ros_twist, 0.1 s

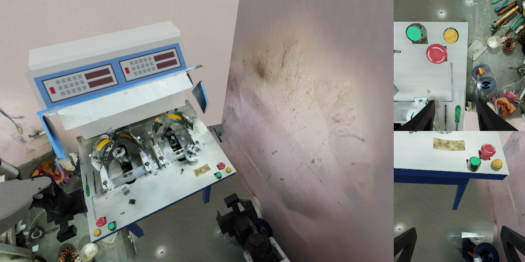R 388 -61 80, 73 23 -64, 41 -90 14, 89. L 359 475 119, 1 0 -100, -45 89 -1, 44. Base. Camera 158 60 825, 63 0 -78, 0 -100 0

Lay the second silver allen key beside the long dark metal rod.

right_twist: {linear: {x: 0.000, y: 0.000, z: 0.000}, angular: {x: 0.00, y: 0.00, z: 0.00}}
right_gripper: {position: 0.089}
left_twist: {linear: {x: -0.002, y: -0.004, z: 0.002}, angular: {x: 0.00, y: 0.00, z: 0.00}}
left_gripper: {position: 0.045}
cmd_vel: {linear: {x: 0.000, y: 0.000}, angular: {z: 0.00}}
